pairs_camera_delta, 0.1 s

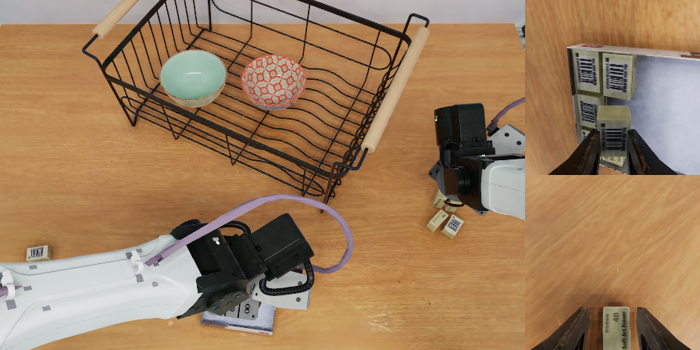R 352 4 781, 49 -1 87, 68 63 -37, 34. L -27 145 692, 7 16 98, -12 98 -15, 19. Camera 721, 0 -49 -87

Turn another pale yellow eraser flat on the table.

R: position x=+0 y=+1 z=-2 rotation rx=-0.2 ry=+0.1 rz=+0.2 | L: rotation rx=-0.1 ry=+0.0 rz=+0.1 grip=-7
